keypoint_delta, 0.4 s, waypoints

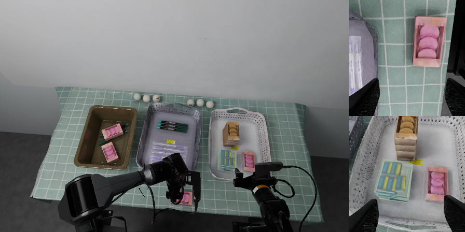R 287 817 221, -4 72 70, 100 0 6, 70. L 20 860 180, 5 100 1, -7 1 -100, 71. Camera 980, 1 87 49, 100 -2 0

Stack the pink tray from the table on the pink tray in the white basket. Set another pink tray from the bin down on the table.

R433511503468545383440531485 L392480587513502502479498510
